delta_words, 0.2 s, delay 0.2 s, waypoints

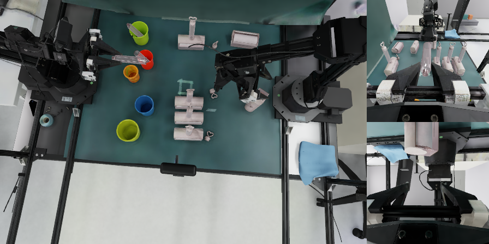R 292 717 265, 84 51 -19, 22 0 98, 65. L -196 640 331, 99 15 -7, -7 0 -100, 19. Camera 901, 1 98 20, 100 -1 0

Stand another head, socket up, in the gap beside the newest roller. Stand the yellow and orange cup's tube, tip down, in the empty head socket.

R left 15 down 23 near 19 tipaway 1 ccw 27 tipleft 2 open 1 L left 1 near 1 tipaway 0 close 19
